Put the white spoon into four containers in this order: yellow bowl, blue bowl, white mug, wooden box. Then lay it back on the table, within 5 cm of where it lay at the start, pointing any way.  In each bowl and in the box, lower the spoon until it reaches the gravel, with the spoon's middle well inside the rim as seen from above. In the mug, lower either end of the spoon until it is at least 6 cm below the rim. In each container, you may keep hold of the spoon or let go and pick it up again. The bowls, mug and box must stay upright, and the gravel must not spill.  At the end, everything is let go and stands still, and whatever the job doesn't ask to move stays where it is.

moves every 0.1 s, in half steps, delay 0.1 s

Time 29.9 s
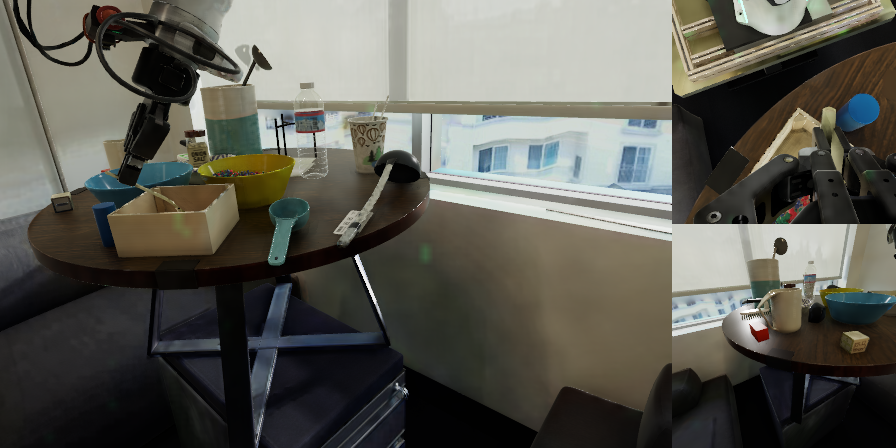C522 R427535380456585470445501584009e372446322

R498532493
R500500500500500500490
hold
hold
hold
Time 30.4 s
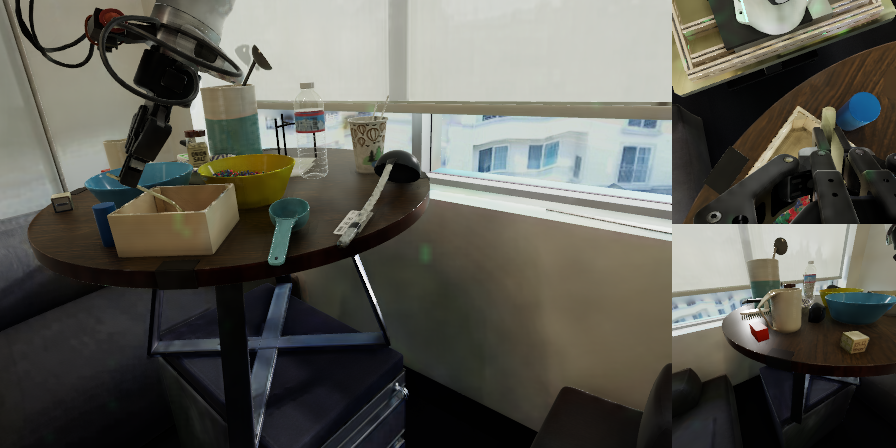C522 R427535380456585471445501584009e372446323

R497504497
R497504497
R497488497
R497474497
R491450501
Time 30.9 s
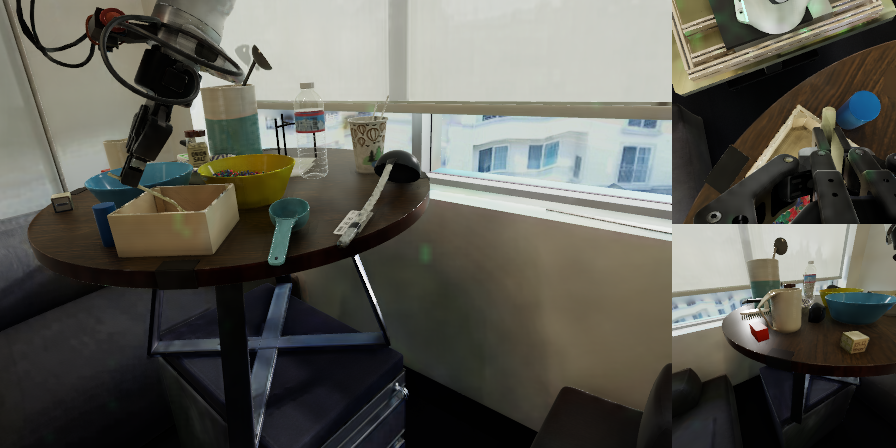C522 R428534380456585470445501584009e372446323

R486430503
R473412509
R462402516503502499490
R442390519510492491490
R426382522516482485490
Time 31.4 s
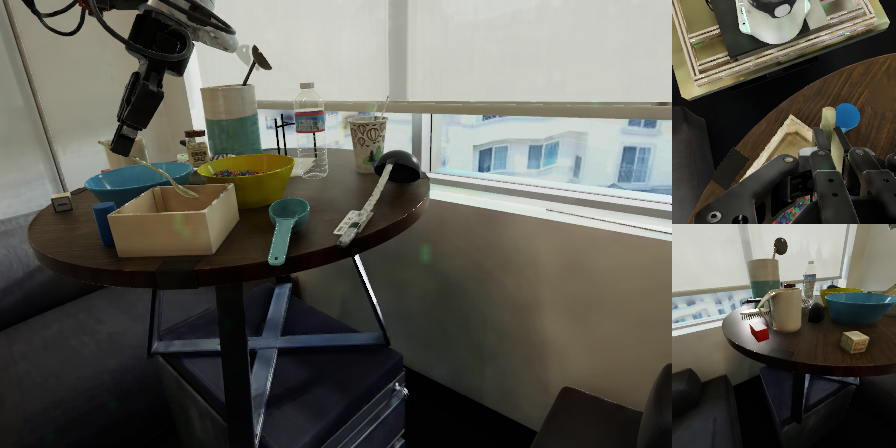C522 R425521382457585470444501583009e369446321

R414394520521474478490
R407410515524468475490
R404438512527466473490
R403462510528464474490
R406494513530462475490
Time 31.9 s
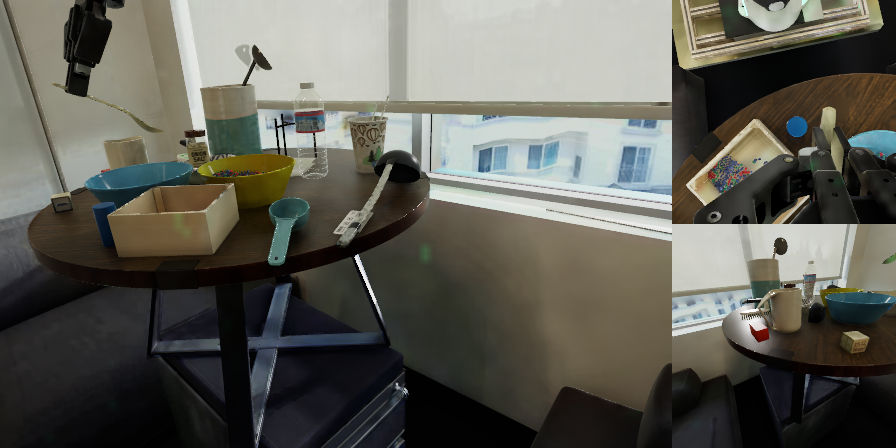C522 R410504388475594475429500570009e359447310

R410516521533462474490
R414534526534462476490
R415544529536462477490
R438538518529472485490
R438540520530472487490
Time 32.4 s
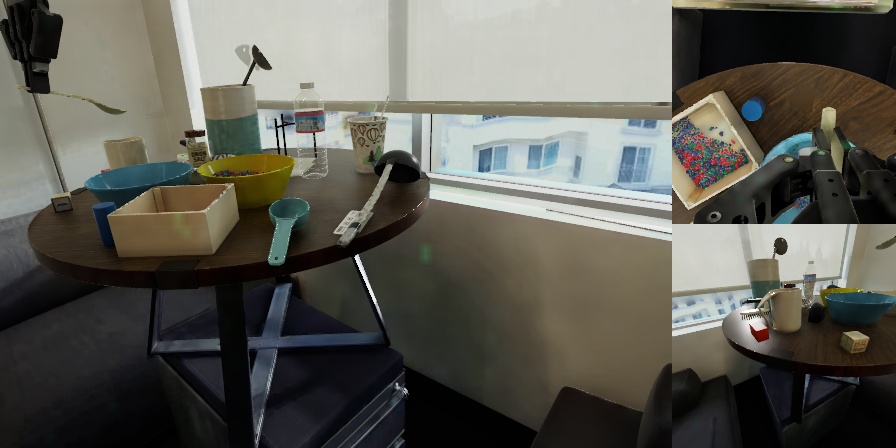C522 R395506395494599488415502553009e350452295

R437542528534470487490
R428548540539466486490
R420552544541462487490
R440542525531472490490
R449550522530474494490
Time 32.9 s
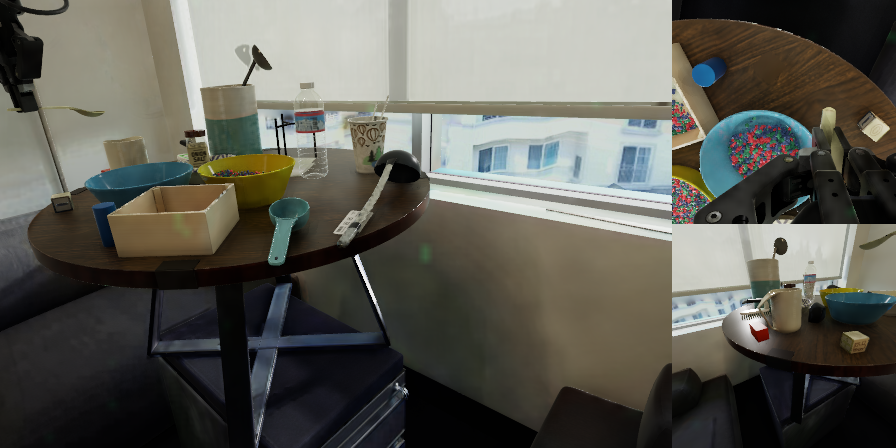C522 R383512402503600506407501536009e347457285

R454560528529474496490
R455564531529476496490
R460578524525480496490
R469588516520482497490
R474596512520484499490
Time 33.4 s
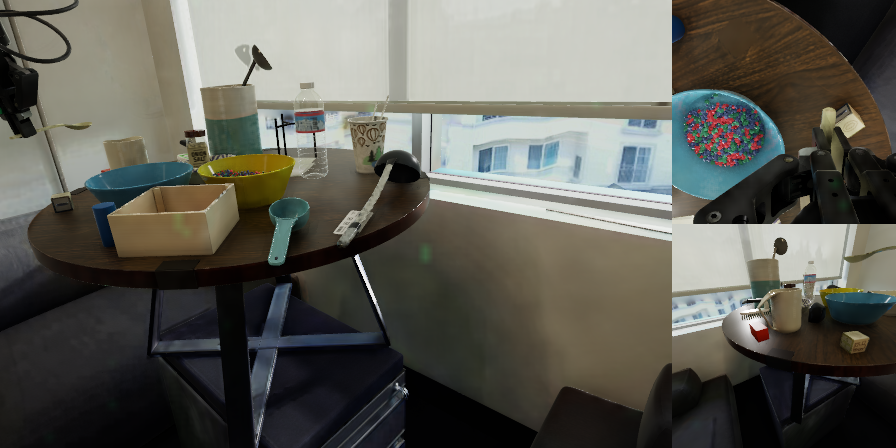C522 R377524408506598519403501524009e347461278

R481602506515488499490
R485604499513492500490
R489602496510494502490
R491572495508496501490
R492572497506496502490
